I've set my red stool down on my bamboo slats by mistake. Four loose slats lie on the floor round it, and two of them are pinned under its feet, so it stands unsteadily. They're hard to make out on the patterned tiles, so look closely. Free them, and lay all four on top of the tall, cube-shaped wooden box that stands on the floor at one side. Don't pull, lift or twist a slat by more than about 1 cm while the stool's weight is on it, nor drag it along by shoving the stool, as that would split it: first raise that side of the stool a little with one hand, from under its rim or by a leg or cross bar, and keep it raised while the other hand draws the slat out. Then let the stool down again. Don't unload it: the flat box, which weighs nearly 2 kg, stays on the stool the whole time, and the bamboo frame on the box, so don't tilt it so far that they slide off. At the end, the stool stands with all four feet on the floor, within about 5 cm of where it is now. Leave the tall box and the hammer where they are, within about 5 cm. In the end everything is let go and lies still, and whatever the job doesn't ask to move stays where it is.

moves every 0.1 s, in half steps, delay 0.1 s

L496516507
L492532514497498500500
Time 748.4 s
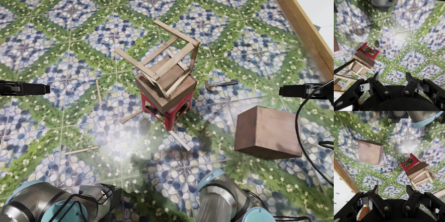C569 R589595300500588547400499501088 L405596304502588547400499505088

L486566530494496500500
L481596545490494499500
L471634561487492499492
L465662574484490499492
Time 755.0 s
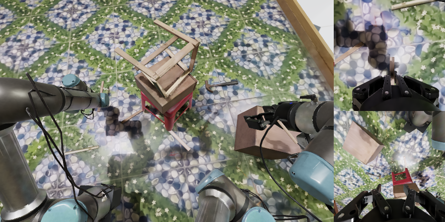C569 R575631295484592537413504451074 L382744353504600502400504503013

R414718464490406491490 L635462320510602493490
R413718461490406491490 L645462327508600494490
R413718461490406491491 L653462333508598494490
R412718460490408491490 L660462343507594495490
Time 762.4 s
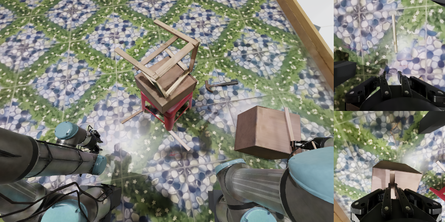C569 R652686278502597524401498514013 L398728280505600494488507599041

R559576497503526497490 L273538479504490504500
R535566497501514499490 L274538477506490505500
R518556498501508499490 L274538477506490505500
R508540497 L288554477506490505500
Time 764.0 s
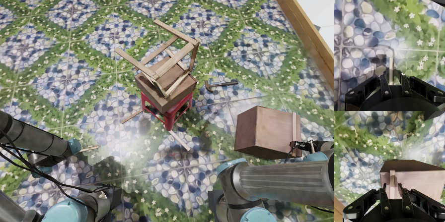C569 R662698277507597525404500528041 L340754275500600499479501598041

hold
hold
hold
hold
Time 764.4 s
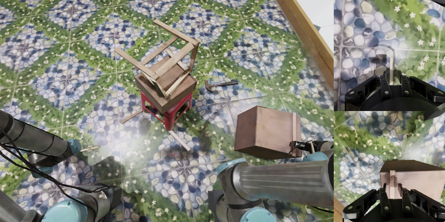C569 R661699277507597525404500528041 L340754275500600499479501598041

hold
L499512501501502499500
L497526500
L497538500
L497546500
L500542500
L500536500
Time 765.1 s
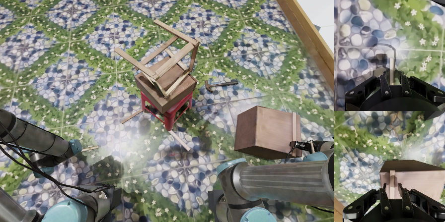C569 R661699277507597525404500528041 L339758275500600500480500598041

L500526500
L500516500
L500508500500500500460
L501500501500500500460
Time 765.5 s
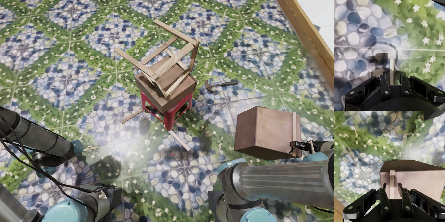C569 R661698277507597525404500528041 L339761275500600500480500598041

L501498501500500500460
hold
L501498501500500500471
L501498501500500500484
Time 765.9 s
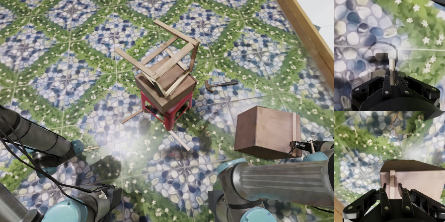C569 R661698277507597525404500528041 L339762275500600500480500598017

L500498500500500500484
R500482500 L500480500500500500484
R500464500 L500464500
R486438501500494500500 L510432501
R472416501500488500500 L523406502500502500490
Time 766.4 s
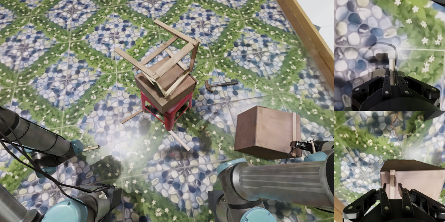C569 R662697277507597525404500528041 L339760275500600500480500598017

R434428504500470500500 L560402506499504501490
R398444507500454500500 L594406507499506501490
R353474509500434500500 L639424511497510500490
R315498509499418501500 L670440512496510502490
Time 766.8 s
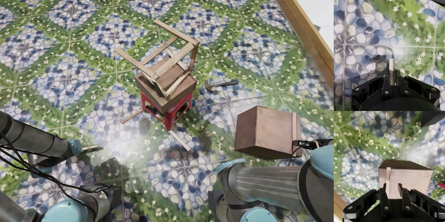C569 R655688278505596526402500518041 L345748276500600499481501598017

R290516511499406501500 L694452513496512502490
R275524511499398501500 L707458514496512502490
R268530510500394500500 L713462513497512500490
R265532510500392500500 L716464513497512500490
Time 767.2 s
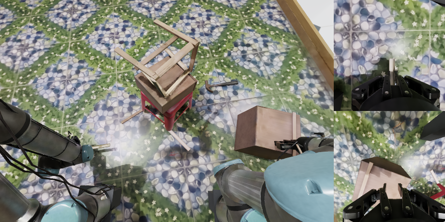C569 R632688280495597525402500482041 L368742278500600498486502599017

R264532509500392500506 L719464513497510500490
R264534509500392500506 L720464512497510500490
R265534507499392501506 L721466510500510500490
R264534506499392501506 L721466510500510500490
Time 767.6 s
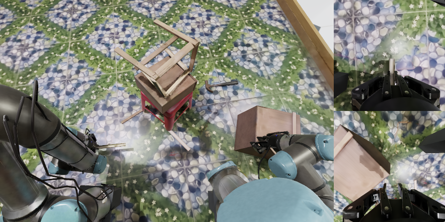C569 R604692282485597521420501441044 L394738280499600496490503599017

R265534505499390501500 L721466507500510500490
R265532505499390501500 L721466507500508500490
R271540504499394501500 L722466506500508500490
R278548503500398500500 L722466506500508500490
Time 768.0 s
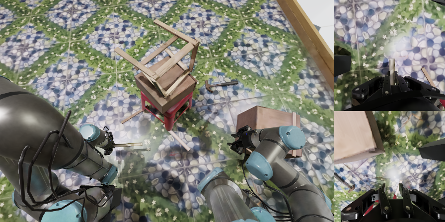C569 R576695283477597512454500411047 L420733282499600497494503600017

R309570501500418500500 L724464507500508500490
R340590500500436500500 L725464506501508499490
R385592498500458500500 L725464506501506499490
R421586498500474500500 L725464506501506499490
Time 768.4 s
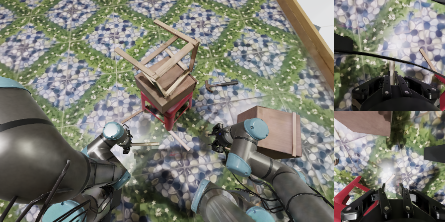C569 R553703284474597503489500401047 L447729283499600497498503600017

R452564494499486501500 L724464504503506500490
R473542494499492501500 L724464504503506500490
R486524495 L724464504504506498490
R491512495 L724464504504506498490
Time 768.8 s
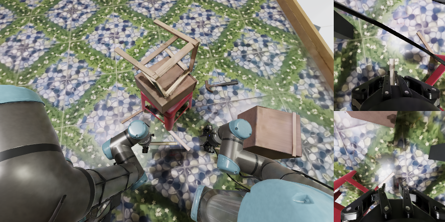C569 R545711284474597501497500400047 L473725284499600498500502600017

R496506496 L707466502
R496504496 L690470503
R498504496 L651476500
L620482502503502500490
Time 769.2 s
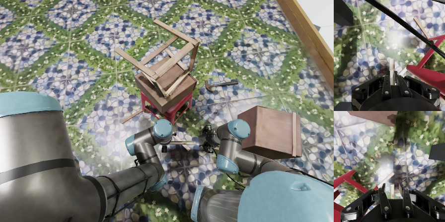C569 R545712284474597501498500400047 L498721284500600499502501600017

L579488502
L548494501
L526498502
L513500501
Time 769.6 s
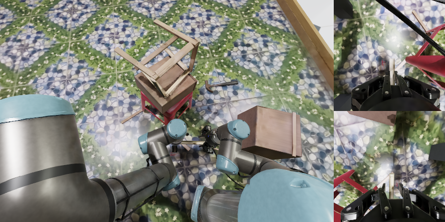C569 R544712284474596500498500400047 L510719284500600500503500600017

L507502501
hold
hold
hold
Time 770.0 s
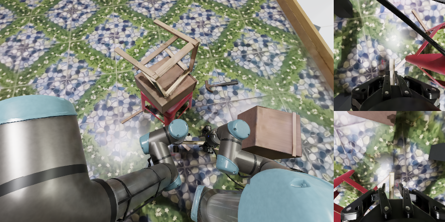C569 R545712284474596500498500400047 L511719284500600500503500600017

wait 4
R496508502
R494518500
R490532502
R486544501
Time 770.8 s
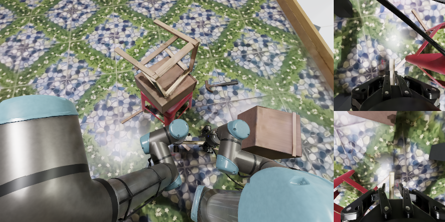C569 R544713284474597501498500400047 L511719285500600500503500600017

R484546499
R486544498
R489532498
R491522498
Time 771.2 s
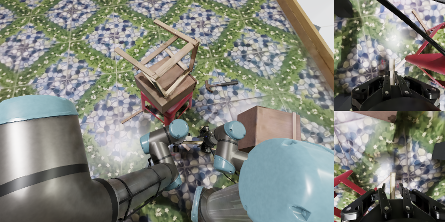C569 R543717284474597501498500400047 L511719285500600500503500600017

R494512497500500500460
R497506497500500500460
R499502499500500500460
hold
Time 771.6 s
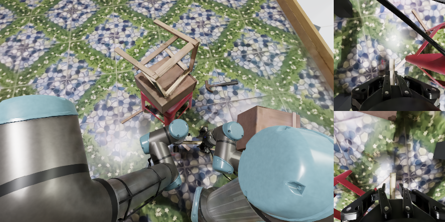C569 R542720284474597501498500400040 L511719285500600500503500600017

R499500499499500499467
R499500499499500499482
R499500499500500500483
R500500500500500500483
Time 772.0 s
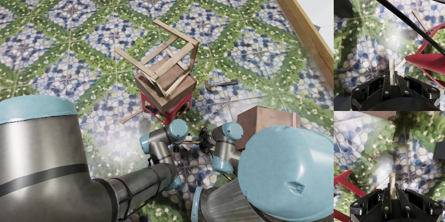C569 R542720284474597501497500400017 L511719285499600500503500600017

R500500500500500500483
hold
L500498500500500500525
L500498500500500500525
R518500501 L489486500500500500525
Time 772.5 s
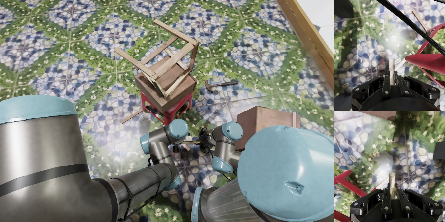C569 R542720284474597500497500400017 L511719285499600500503500600017

R537500498 L477476501500500500525
R578494498500506500490 L451458509501498496519
R615488496500510500490 L424444517501494493500
R646462495500530500490 L407450545505486477493
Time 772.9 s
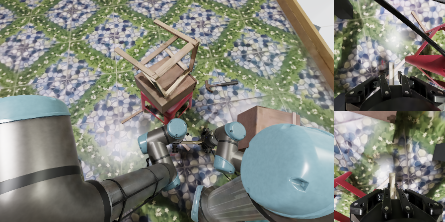C569 R546720284474597501497500400017 L509716285500600500503499600042

R667438493499550499490 L397460568508480464493
R671414491499572499490 L398478591513472450489
R668398488499588499490 L401492605517468440489
R665392486499598499490 L410500607518466435490
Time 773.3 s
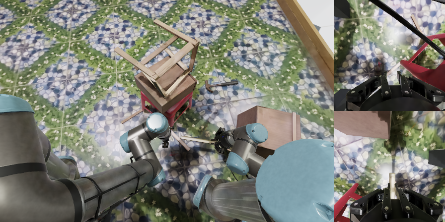C569 R565714284475597505479500402017 L498711292513599504495497600035

R662392486497604500490 L418506604518466433491
R662402486497606500490 L428508599520466431492
R666410487496608502490 L436508593520466431493
R669422487494608503490 L443510589522468431492
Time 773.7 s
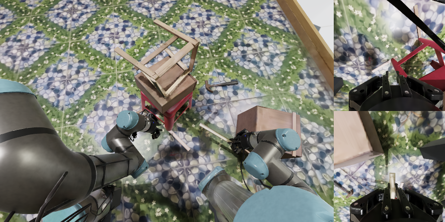C569 R584701282479597514441498419017 L488712305539591515479493598027

R675434487496610504490 L449510586522468431494
R685442488497610503490 L451512580524466430493
R694446490499610501490 L454512574525466431493
R703450491500610500490 L456510566528462431492
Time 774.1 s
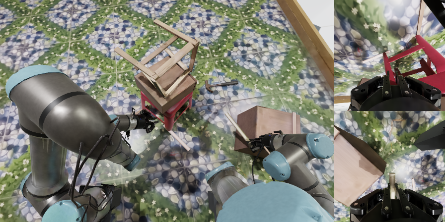C569 R605693281485597520412496454017 L483713316560574530464492593020

R712452494500608497490 L457510558531462431493
R707462497503602494490 L457508547534458431490
R699472496501596493490 L456508539537454430491
R665508497501578493490 L459506524540452433490
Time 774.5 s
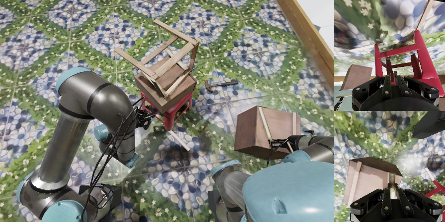C569 R629688281496597524400497496017 L478714325572549549447494585013

R634540498501562493490 L461504516540452436491
R592560497501542496490 L472502510536458446491
R558570499501526496490 L481500509531462455493
R532564497500514497490 L498500517521474468500
